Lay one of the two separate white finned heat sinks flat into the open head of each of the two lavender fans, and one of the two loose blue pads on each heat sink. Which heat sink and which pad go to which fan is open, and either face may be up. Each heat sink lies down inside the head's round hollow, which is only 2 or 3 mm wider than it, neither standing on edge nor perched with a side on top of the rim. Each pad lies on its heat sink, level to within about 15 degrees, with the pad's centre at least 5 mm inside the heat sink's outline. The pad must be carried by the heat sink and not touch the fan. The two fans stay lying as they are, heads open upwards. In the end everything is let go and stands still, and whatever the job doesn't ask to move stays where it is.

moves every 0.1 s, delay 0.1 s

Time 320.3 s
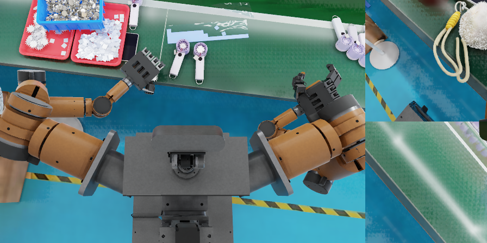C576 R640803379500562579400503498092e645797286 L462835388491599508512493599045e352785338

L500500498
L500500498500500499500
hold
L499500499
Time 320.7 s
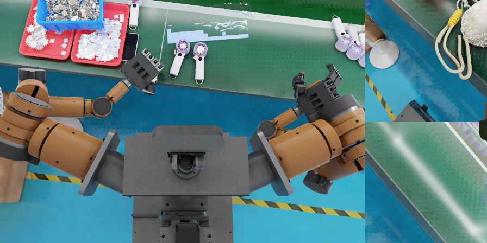C576 R640803379500562579400503498092e645797286 L462835387492599508512493599045e352785339

L499500498
L500500497
hold
hold
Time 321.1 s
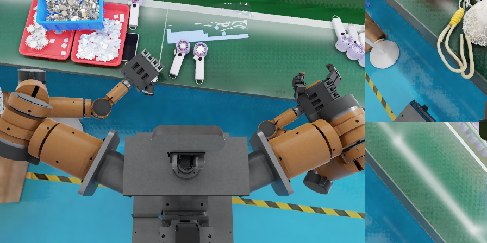C576 R640803379500562579400503498092e645797286 L462835386492599508512493599045e351785338

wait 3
L499500498504500499510
L497500496509500499510
L497502497506500500500
L499503499
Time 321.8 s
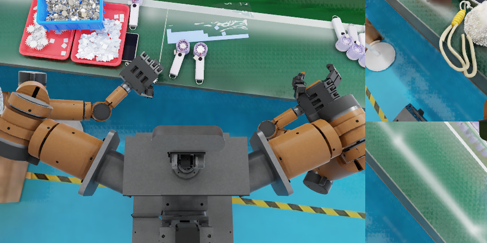C576 R640803379500562579400503498092e645797286 L461835385493598516512485598055e351786337

L500503500
L500503500
L500502499
L500501499
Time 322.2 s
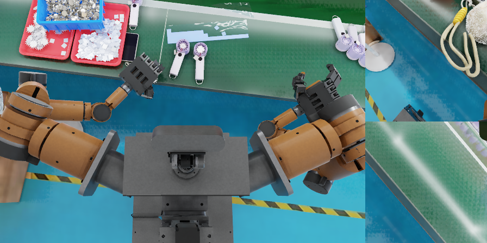C576 R640803379500562579400503498092e645797286 L461836385493598516512484598055e351786336

L500501500500500500493
L500501500500500500493
L500501500500500500491
L500501500500500500492
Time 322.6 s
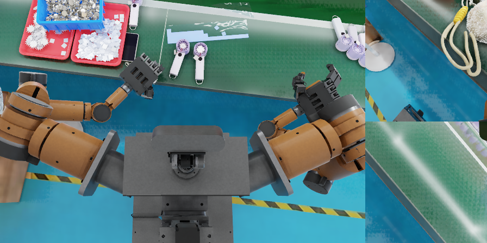C576 R640803379500562579400503498092e645797286 L461836385493598516512484598041e351786336

hold
hold
L500496500
L500492500
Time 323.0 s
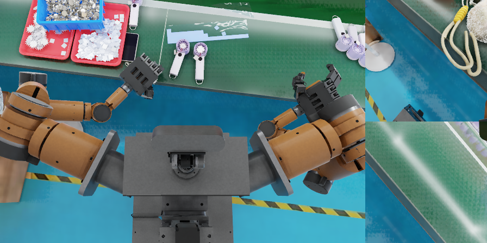C576 R640803379500562579400503498092e645797286 L461836385493598516512485598039e351786336

L500490500
L500489500
L500488502
L501487503
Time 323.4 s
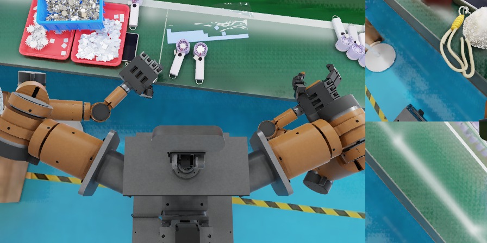C576 R640803379500562579400503498092e645797286 L461832385493598516512485598039e351785337

L501486503
L500488502
L500488503
L501487504e501492512
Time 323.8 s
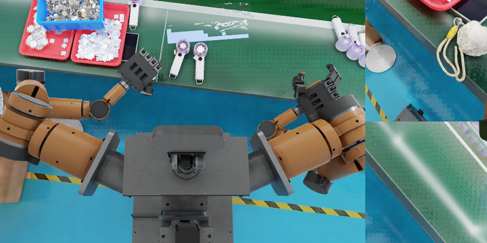C576 R640803379500562579400503498092e645797286 L461826386493598516512485598039e350784339

L501487504e502491513
L501486504
L501487503
L500492502
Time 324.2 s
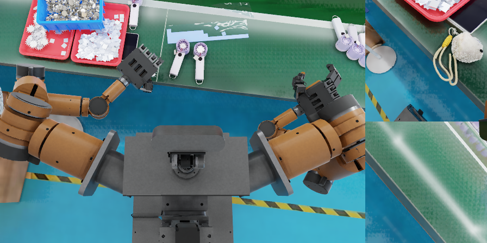C576 R640803379500562579400503498092e645797286 L461820388493598516512485598039e350781343

L500491503
L501488504e502491513
L501487504e503489515
L501486504
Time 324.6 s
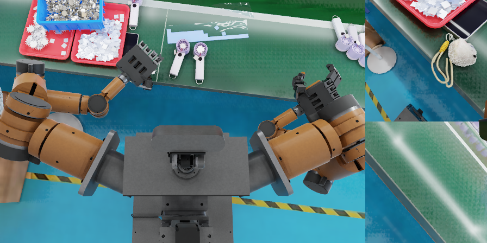C576 R640803379500562579400503498092e645797286 L462815389493598516512485598039e351779346

L501488504
L500494502
hold
hold
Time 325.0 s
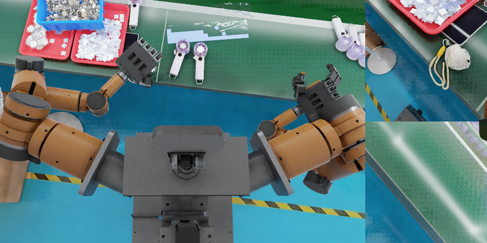C576 R640803379500562579400503498092e645797286 L462812390493598516512485598039e352777348

hold
L504500504e504502500
L513500513502499500500e512504501
L524499524504499499500e523507503
L534497532504499499500e532508503
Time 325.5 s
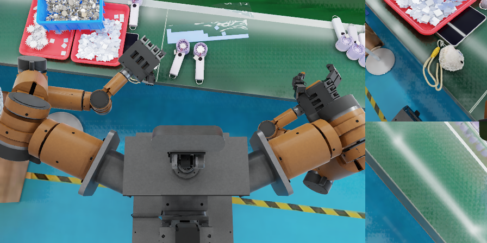C576 R640803379500562579400503498092e645797286 L467812396493598519511482598039e358779349

L539497538503499500500e540508503
L542496540502499500500e544506502
L542496539500498500500e548503501
L541498533498498499500e547500500
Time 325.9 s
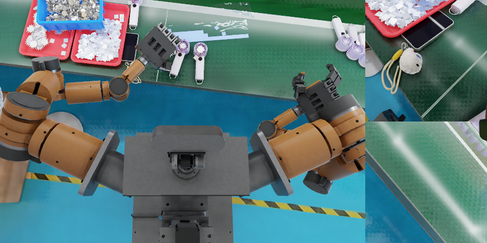C576 R640803379500562579400503498092e645797286 L485811414492597522509479597039e375781350

L537499526497499499500e543498499
L531500518497499500500e537496498
L524501511497500500500e528496498
L514500506e516497498
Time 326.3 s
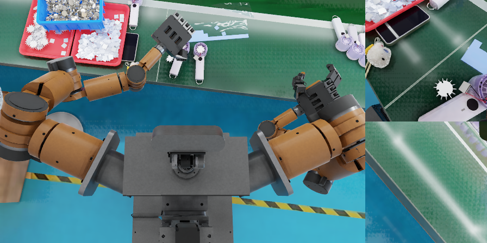C576 R640803379500562579400503498092e645797286 L499812422493598517508484598039e390780350

L504500502e506499499
hold
hold
hold
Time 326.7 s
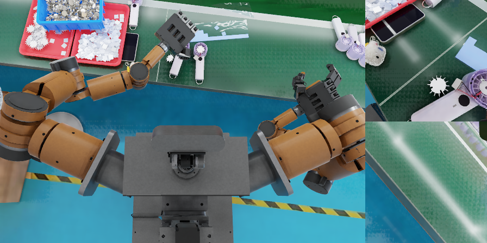C576 R640803379500562579400503498092e645797286 L500812423493598517508484598039e392780350

hold
L496499504500502500540
L491498508502504500540
L488497509503504500540
L488498509502504500540
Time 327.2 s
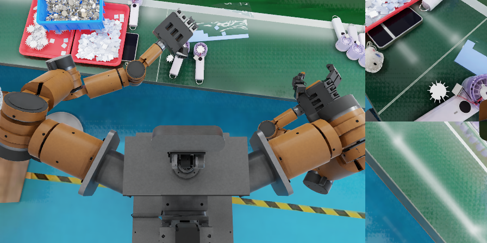C576 R640803379500562579400503498092e645797286 L497811425494598519513482597100e388779352

L489498510502504499540
L491499508503503500534
L490499508503503501516
L489498508502504500500
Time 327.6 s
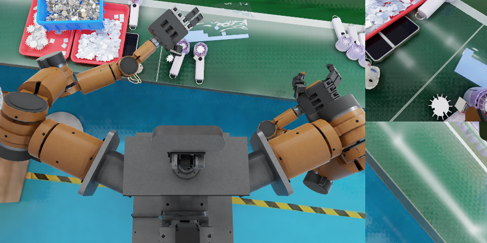C576 R640803379500562579400503498092e645797286 L493811428496597522519479596150e381777355

L488498510503504500500
L488498511504504500500
L487497511504504501500
L490497508503503501500
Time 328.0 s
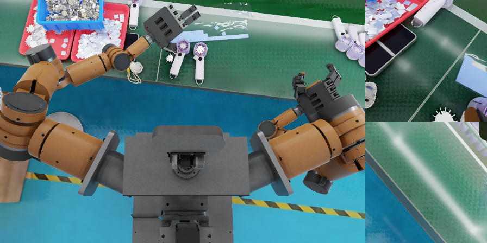C576 R640803379500562579400503498092e645797286 L489810431499597525524476594150e374772359

L494504505504503500500
L497510502505503499500
L498511501505502500500
L498510500504502499500
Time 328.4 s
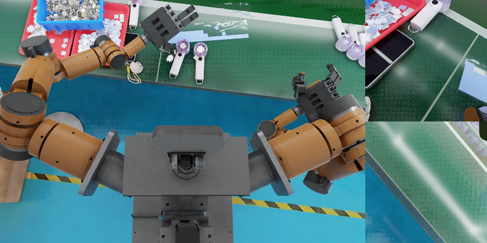C576 R640803379500562579400503498092e645797286 L486813433501595532528470591151e371766363

L498509500504503499500
L499506501503502500500
L500505501
L500507500
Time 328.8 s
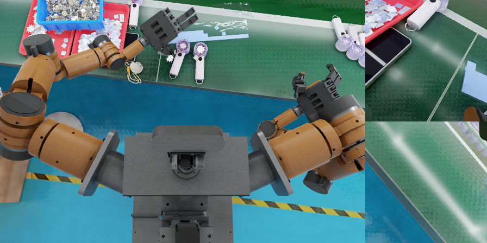C576 R640803379500562579400503498092e645797286 L486816433503594535530466589151e372765364

L499507500
L499506500
L500505500
L500504500
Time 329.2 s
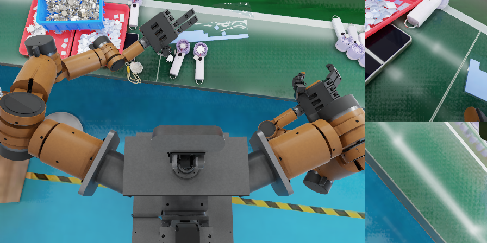C576 R640803379500562579400503498092e645797286 L486819433503594535530466589151e373766364

L500504500
L500504500
L500504500
L500503500e503496503
